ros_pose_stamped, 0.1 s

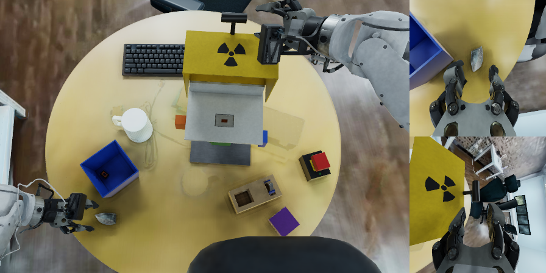R 638 -85 470, 55 73 -40, 63 -5 77, 49. L 277 376 51, -6 -73 -69, -100 7 1, 53. Camera 182 41 1030, 33 -1 -94, -2 -100 0
right_pose: {position: {x: 0.6376, y: -0.0853, z: 0.4699}, orientation: {x: 0.477, y: 0.687, z: 0.547, w: 0.020}}
right_gripper: {position: 0.0489}
left_pose: {position: {x: 0.2773, y: 0.3756, z: 0.0506}, orientation: {x: 0.628, y: -0.670, z: 0.268, w: 0.293}}
left_gripper: {position: 0.0530}

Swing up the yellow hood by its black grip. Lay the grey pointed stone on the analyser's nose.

right_pose: {position: {x: 0.6457, y: -0.0738, z: 0.4625}, orientation: {x: 0.478, y: 0.687, z: 0.547, w: 0.019}}
right_gripper: {position: 0.0484}
left_pose: {position: {x: 0.2752, y: 0.3603, z: 0.0387}, orientation: {x: 0.626, y: -0.670, z: 0.269, w: 0.294}}
left_gripper: {position: 0.0527}
